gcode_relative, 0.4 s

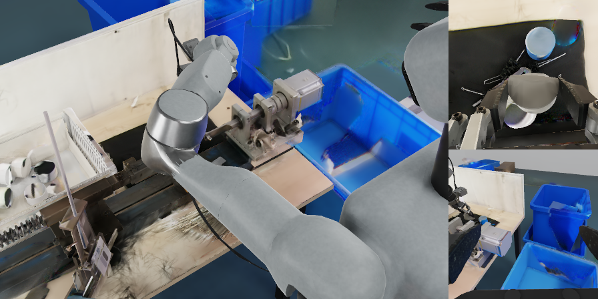R 420 -457 392, 89 36 -27, 38 -93 -1, 100. L 721 3 105, 43 2 -90, -6 -100 -5, 53. Camera -205 541 1077, 56 -40 -72, -58 -81 0

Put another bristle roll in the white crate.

T2 G91 G1 X-0.2 Y23.0 Z36.2 A0.0 B0.0 C-0.1 S12.1
